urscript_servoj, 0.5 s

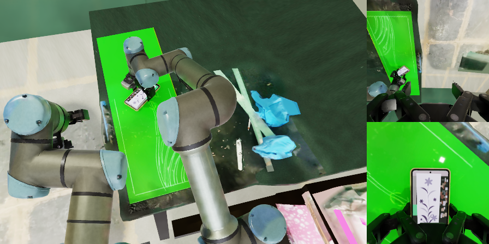R joints 100 -44 72 -118 -90 61, 713 42 14, 0 0 -100, 77 64 0, 81. L joints 73 -127 113 -104 -81 -15, 372 290 424, 49 2 -87, -2 100 1, 87. Camera -148 94 1180, 50 -14 -86, -26 -97 1
servoj([1.7468, -0.7625, 1.2571, -2.0615, -1.5790, 1.0710]) # right
rq_move(19) # right
servoj([1.2744, -2.2205, 1.9714, -1.8211, -1.4188, -0.2545]) # left
rq_move(1) # left

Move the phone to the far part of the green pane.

servoj([1.7461, -0.7621, 1.2575, -2.0631, -1.5790, 1.0702]) # right
rq_move(0) # right
